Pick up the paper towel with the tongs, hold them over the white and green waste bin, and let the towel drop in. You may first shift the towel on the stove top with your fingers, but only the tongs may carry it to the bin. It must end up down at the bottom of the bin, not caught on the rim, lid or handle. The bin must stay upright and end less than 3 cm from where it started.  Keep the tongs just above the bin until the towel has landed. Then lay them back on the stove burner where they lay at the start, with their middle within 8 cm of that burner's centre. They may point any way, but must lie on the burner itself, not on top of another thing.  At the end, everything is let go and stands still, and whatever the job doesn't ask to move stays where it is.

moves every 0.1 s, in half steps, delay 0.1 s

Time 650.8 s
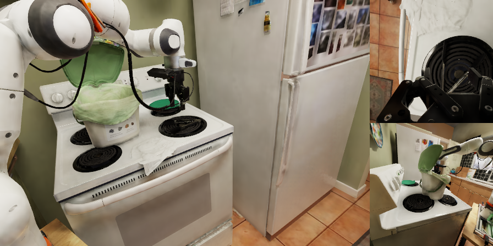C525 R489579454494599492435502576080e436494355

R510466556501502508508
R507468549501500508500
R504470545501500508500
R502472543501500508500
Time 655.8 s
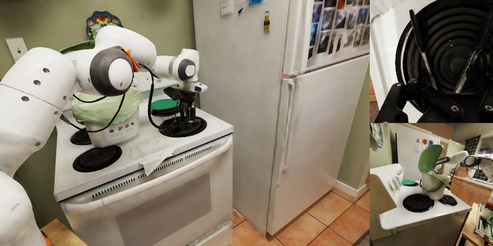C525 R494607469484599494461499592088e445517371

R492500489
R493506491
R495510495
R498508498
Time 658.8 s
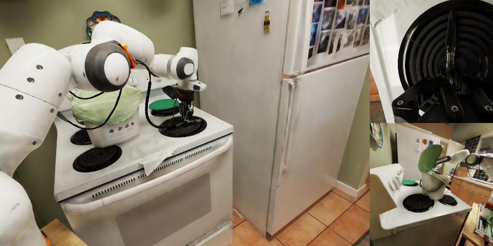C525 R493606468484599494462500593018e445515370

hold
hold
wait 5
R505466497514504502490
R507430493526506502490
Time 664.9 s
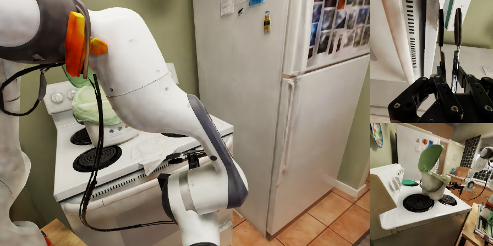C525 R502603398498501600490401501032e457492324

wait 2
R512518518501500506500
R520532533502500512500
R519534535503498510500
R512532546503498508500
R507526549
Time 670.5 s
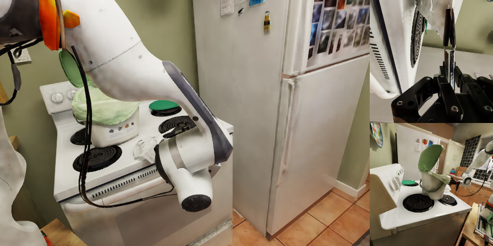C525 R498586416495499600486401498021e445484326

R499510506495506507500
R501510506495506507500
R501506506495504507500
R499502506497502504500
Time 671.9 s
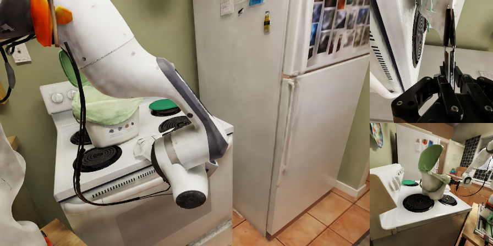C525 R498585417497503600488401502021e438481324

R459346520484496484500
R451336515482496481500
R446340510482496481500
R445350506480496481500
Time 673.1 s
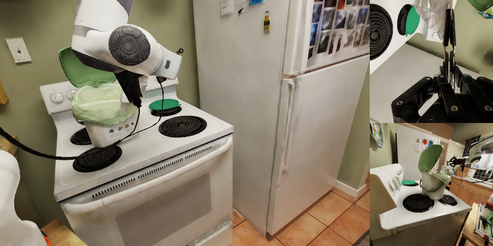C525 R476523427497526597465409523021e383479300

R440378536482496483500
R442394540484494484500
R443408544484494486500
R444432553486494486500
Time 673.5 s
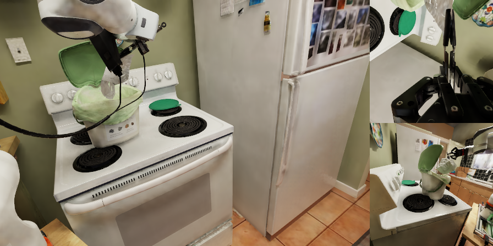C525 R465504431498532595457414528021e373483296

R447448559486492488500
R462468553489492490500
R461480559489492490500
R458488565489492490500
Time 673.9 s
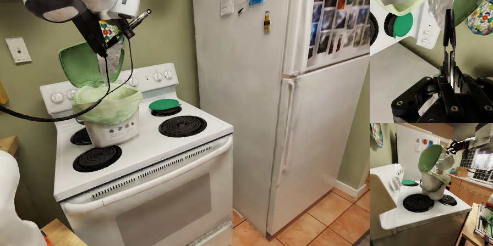C525 R454495437497536593451418531021e370485296

R463494561491492491500
R456494570491490491500
R453496574491488491500
R466498568491490493500
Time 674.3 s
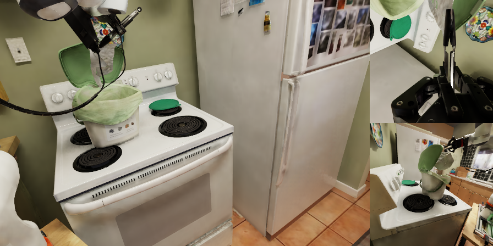C525 R446493443497539592446422531021e369485297

R463496572491490493500
R459496577493490493500
R468496570493490495500
R470510566493490495500
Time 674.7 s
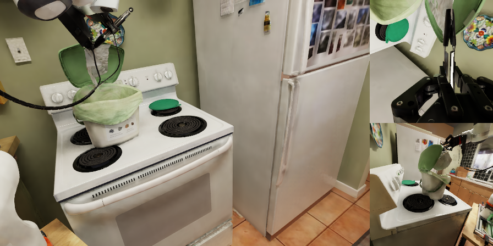C525 R437493451496541591442425531021e370484299

R475524563493490495500
R489552551494492497500
R498576540496494497500
R508562529496494497500
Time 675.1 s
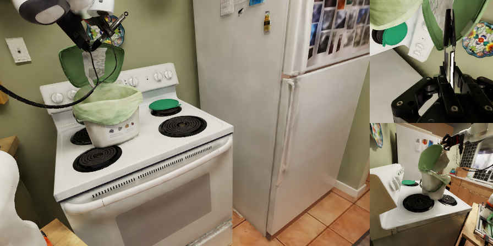C525 R431497457495543590440427532021e371483301

R511576520498494498500
R512584516498492498500
R508568515498492498500
R506574515498492498500
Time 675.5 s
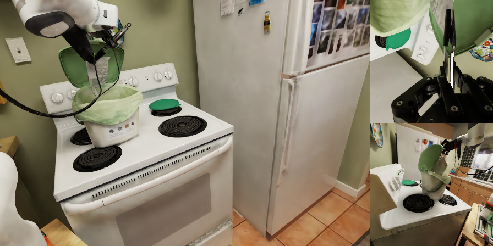C525 R432508458495544590440427532021e374482302

R506568517498494498500
R504568517501494496500
R504552517499494496500
R504546517499492496500
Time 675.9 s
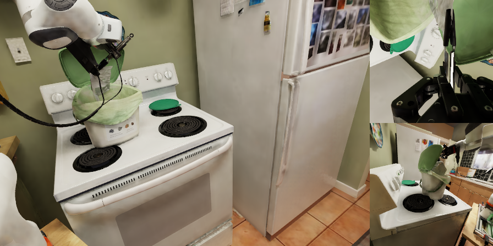C525 R432515458495544590441426533021e375481302

R504540517498492498500
R504538517500492498500
R504538517500494498500
R502536516501494496500
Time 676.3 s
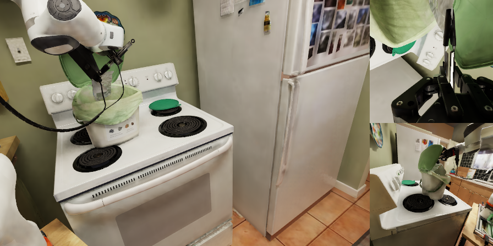C525 R432520457494544590441426532021e376481302

R500532516499494496500
R500530516499492496500
R499530518499492496500
R501526518500492498500
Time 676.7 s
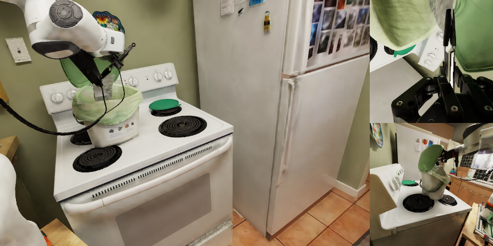C525 R432523457495544590440427533021e377480303

R501520518500494498500
R502514516498494498500
R502512516499494496500
R500510516499492496500
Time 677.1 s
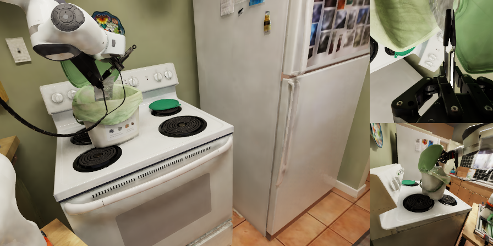C525 R433525457495544590441426533021e378480303

R500510516499492496500
R500508516500494498500
R502504516
R500496514
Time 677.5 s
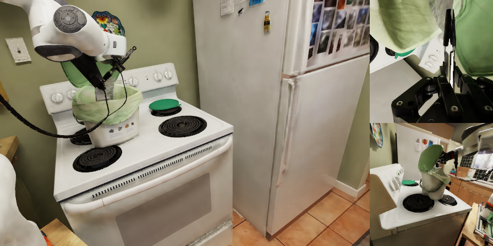C525 R433527458494545589439428532021e379480304

R501492510
R499492506
R500494500
R500496498
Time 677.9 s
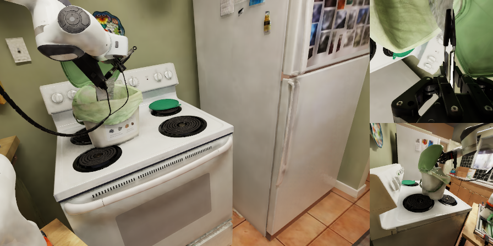C525 R432527460492544589438427531021e381479305

R503498496
R503498496
R501500496
R501500496
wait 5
R501500496498500500509
R501500496498500500509
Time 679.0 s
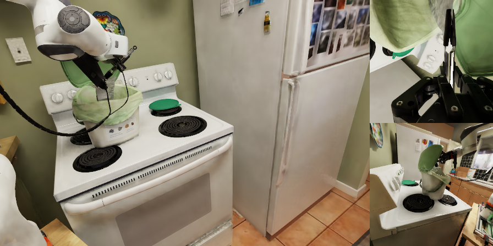C525 R433526460493544590439427531021e381479305

R501500496498500500508
hold
R501502496
R500504498
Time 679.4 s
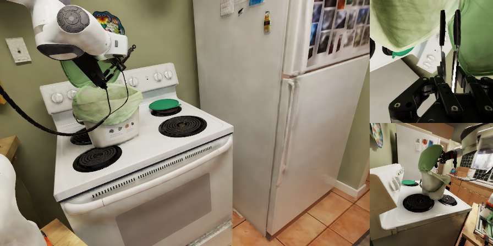C525 R433526460493544590438427530030e380479305

R500504498
R498504498
R498504498
hold
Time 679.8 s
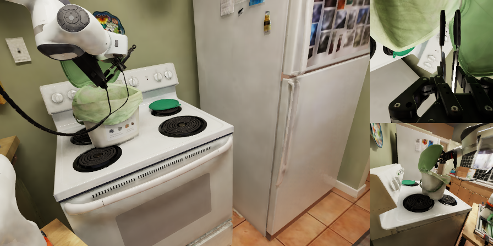C525 R433526460493545589438428531030e380479305

hold
hold
hold
hold
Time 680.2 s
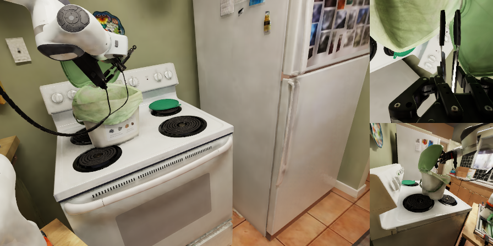C525 R433526460493545589439428531030e380479305

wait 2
R510490501500498500470
R520480501500498500470
R549486507492502503473
R573494514483504504481
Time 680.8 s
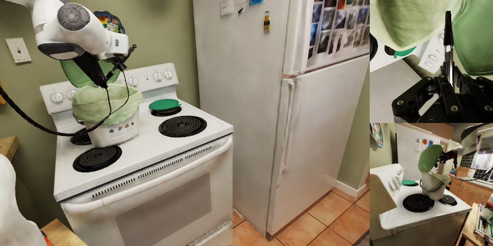C525 R435526459493546588438429533019e381479306

R590502523477506507481
R598508532475506508481
R604510539474506510490
R605512543474506510490
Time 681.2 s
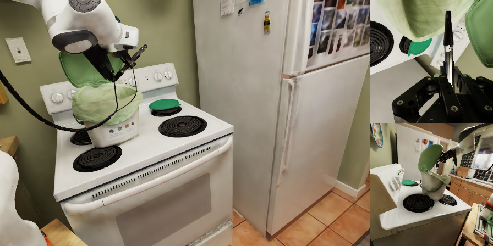C525 R448528458497559581441434546019e384478311

R602514547474506510490
R600514549474504510490
R592512550476504511490
R588520549474502510490
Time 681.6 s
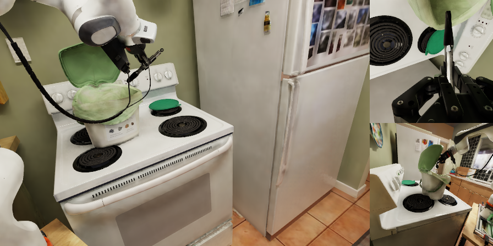C525 R463532459499571570445441559019e395476319

R586528551472500512490
R572528549476500511490
R566538550476498513490
R560548547474496512490
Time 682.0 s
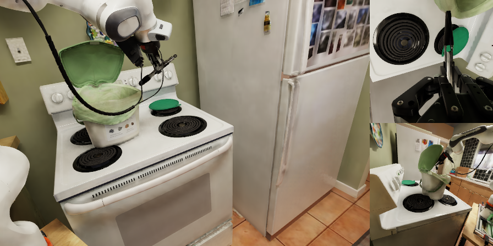C525 R473538461500582558447451569019e407476325

R550546546478494513490
R542554546478494513490
R536564546476492515490
R528568546476492515490
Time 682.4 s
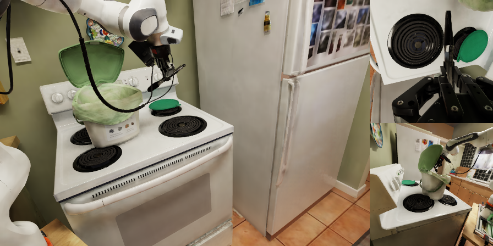C525 R480548462499590543448462577018e422478330

R525576548476492515490
R526582546474492514490
R526582544474492512490
R528586546472492512490
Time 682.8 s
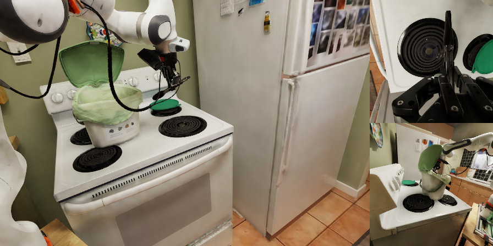C525 R484560464495596528447474581018e436484337

R528588546472492512490
R526588546472494512490
R526592546472494512490
R526596546472494512490
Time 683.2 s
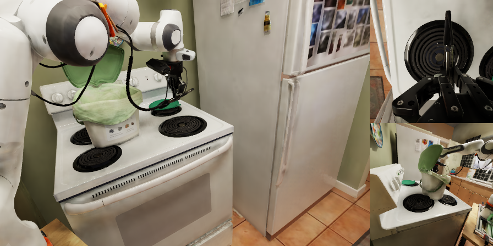C525 R487573465493599511446487583018e445494348

R524594544474494512490
R520598543478494511490
R516598541482496510490
R513588536489496508490
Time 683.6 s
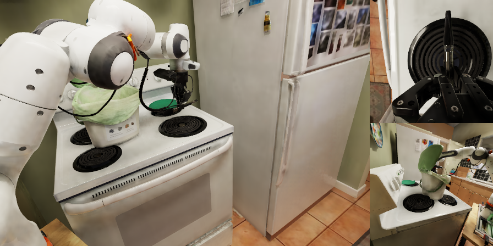C525 R491585467490599495444498583018e451507359

R507576533495496507490
R502564529499496508490
R501552522501496506490
R499544520501496504490
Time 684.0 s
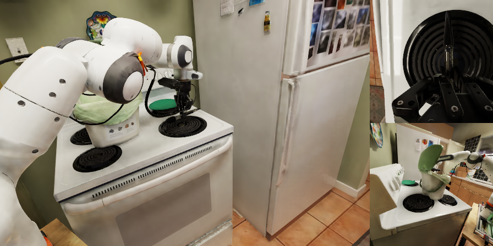C525 R492597469488599491444501583018e453516365

R499540520
R497532522503496505490
R497532524504496503490
R497534524506496503490
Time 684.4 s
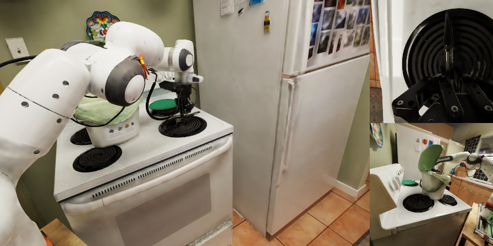C525 R492599468488599489444502583018e453518366

R499536524506496503490
R499540524506496503490
R499538524506496503490
R497534524506496503490
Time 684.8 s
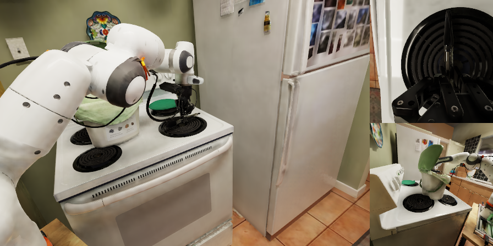C525 R492601468488599489444502583018e453519366

R497528524506496503490
R497524524506496503490
R497522524506496501490
R497520524506496501490
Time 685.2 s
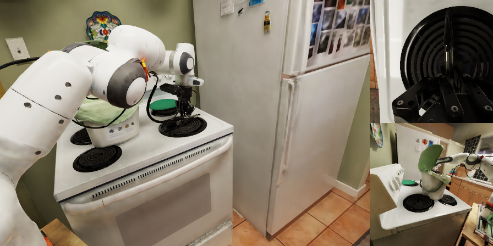C525 R492602468488599489444502583018e454519366

R497518522506496503490
R498514514
R501506510
R501500506
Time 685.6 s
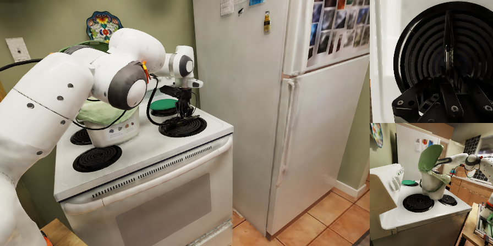C525 R492605470488599491444501583018e453521367

R499498504
hold
hold
hold
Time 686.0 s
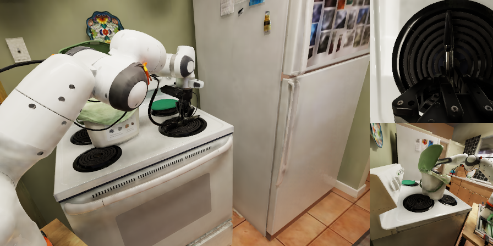C525 R492605471487599492443499582018e454522368

hold
hold
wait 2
R500498498498500500540
R500498498498500500540
